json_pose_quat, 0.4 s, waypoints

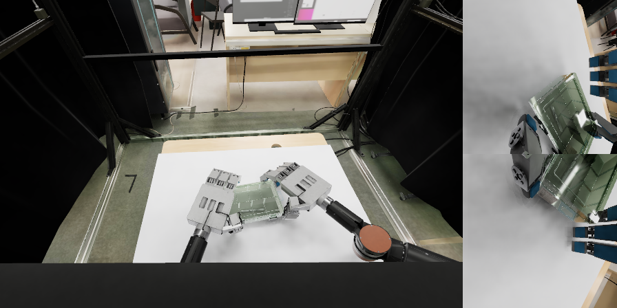R 458 -184 27, -2 -6 -100, -100 -5 2, 98, tips -100 -42 147, -153 -186 136, -99 -167 142, -70 -182 139. L 412 10 52, 11 0 -99, 97 23 11, 138, tips -104 35 147, -152 198 132, -123 215 130, -92 229 130. Base. Head 0 50. Camera 129 -1 701, 64 1 -77, 0 -100 -1
{"right": {"position": [0.458, -0.184, 0.027], "rotation": [0.030, 0.726, -0.687, 0.014], "gripper": 0.098, "thumb": [-0.100, -0.042, 0.147], "index": [-0.153, -0.186, 0.136], "middle": [-0.099, -0.167, 0.142], "ring": [-0.070, -0.182, 0.139]}, "left": {"position": [0.412, 0.010, 0.052], "rotation": [0.044, 0.620, 0.783, 0.036], "gripper": 0.138, "thumb": [-0.104, 0.035, 0.147], "index": [-0.152, 0.198, 0.132], "middle": [-0.123, 0.215, 0.130], "ring": [-0.092, 0.229, 0.130]}, "base": [0.000, 0.000, 0.000], "head": [0.000, 0.874]}

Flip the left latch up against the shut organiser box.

{"right": {"position": [0.459, -0.184, 0.027], "gripper": 0.095, "thumb": [-0.099, -0.042, 0.147], "index": [-0.152, -0.185, 0.136]}, "left": {"position": [0.412, 0.018, 0.045], "rotation": [0.034, 0.610, 0.792, 0.017], "gripper": 0.139, "index": [-0.153, 0.198, 0.131], "ring": [-0.092, 0.229, 0.129]}}
